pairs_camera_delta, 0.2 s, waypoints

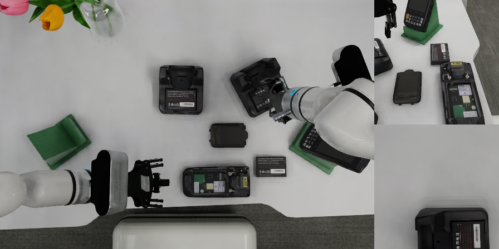R 176 -52 800, -11 -10 99, 44 88 14, 56. L -48 118 772, 70 7 71, 0 99 -10, 0. Camera 878, 0 -10 -99

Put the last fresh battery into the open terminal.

R: position x=+2 y=-3 z=+8 rotation rx=-0.2 ry=+0.0 rz=+0.0 grip=+1 | L: position x=+0 y=+0 z=+0 rotation rx=+0.1 ry=+0.0 rz=+0.1
